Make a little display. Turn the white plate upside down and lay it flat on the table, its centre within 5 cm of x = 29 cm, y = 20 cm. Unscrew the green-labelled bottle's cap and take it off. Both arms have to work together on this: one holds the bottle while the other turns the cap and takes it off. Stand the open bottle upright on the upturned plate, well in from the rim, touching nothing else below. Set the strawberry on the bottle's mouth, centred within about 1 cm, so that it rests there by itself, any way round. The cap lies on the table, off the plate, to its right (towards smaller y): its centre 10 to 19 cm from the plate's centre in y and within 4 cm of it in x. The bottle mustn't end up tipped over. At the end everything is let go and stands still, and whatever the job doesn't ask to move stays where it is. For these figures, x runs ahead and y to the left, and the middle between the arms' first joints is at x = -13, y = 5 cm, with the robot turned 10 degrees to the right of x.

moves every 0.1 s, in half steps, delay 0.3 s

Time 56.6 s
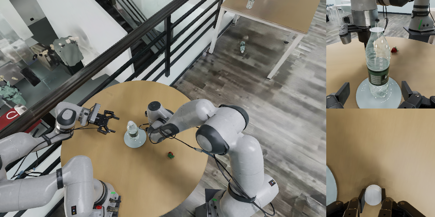C559 R492799377500600499599500513031e558655319 L435765376590541486485500401089e338686282

R501498498500500500508
hold
hold
hold
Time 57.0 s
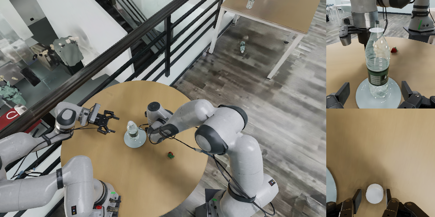C559 R492800377500600500599500512047e557655319 L435765376590541486485499401089e338685282

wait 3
R500476500500500500508
R501454498500500500508
R506436481500498500514
R509436463498496499508
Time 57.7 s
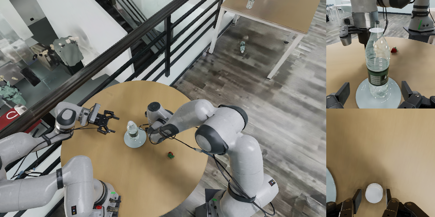C559 R492799377500600500599500512048e558654318 L435765376590541486485500401089e338685282

R514456446498494499506
R516470440
R526486437500496500500
R531492441499494502500
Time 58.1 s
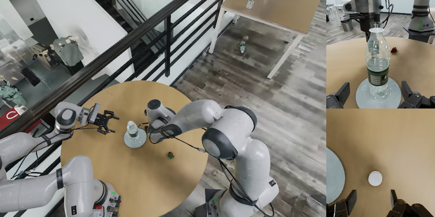C559 R493787372500600500599500514063e562647312 L435765376590541486485500401089e338685282

R538496443
R542498447499496502500
R542500447
R539500448500496500500
